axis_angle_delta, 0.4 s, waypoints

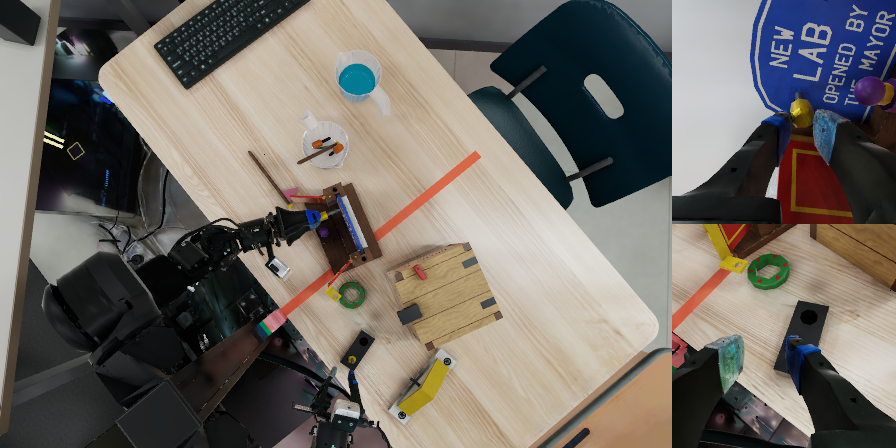R 123 -160 83, 67 57 -47, 59 -80 -14, 25. L 270 101 103, 92 -40 -1, -8 -16 -98, 15. Camera 251 21 1074, 4 5 -100, 78 -62 0

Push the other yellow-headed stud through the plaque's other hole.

right position: -0.6 -1.7 -1.6; rotation: -0.57 -0.82 -0.05 4.8; gripper: 2.6
left position: 0.1 0.1 0.0; rotation: 0.58 -0.80 -0.15 0.2; gripper: 0.0
